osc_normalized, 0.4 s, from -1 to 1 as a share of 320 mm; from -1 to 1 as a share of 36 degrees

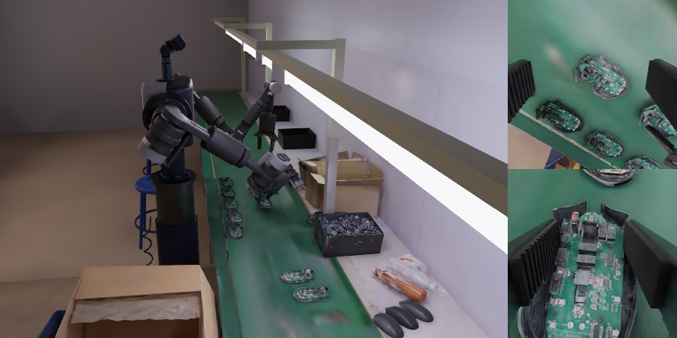R 402 187 36, -18 71 -68, 97 25 0, 46. L 449 407 198, -6 -2 -100, 65 -76 -2, 74. Camera 83 -1769 904, 13 93 -34, 99 -14 0

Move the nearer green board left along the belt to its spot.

[-0.026, 0.045, -0.004, -0.008, 0.004, 0.009, -0.08, 0.000, 0.000, 0.000, 0.000, 0.000, 0.000, -0.99]
